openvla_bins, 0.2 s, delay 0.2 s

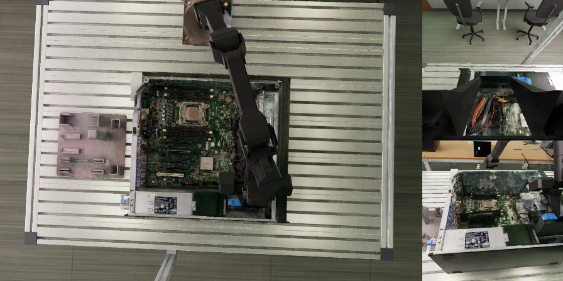R 112 165 1156, -3 76 65, -100 -4 0, 60. Camera 1399, 0 -5 -100

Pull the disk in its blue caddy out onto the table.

128 127 118 122 129 128 254
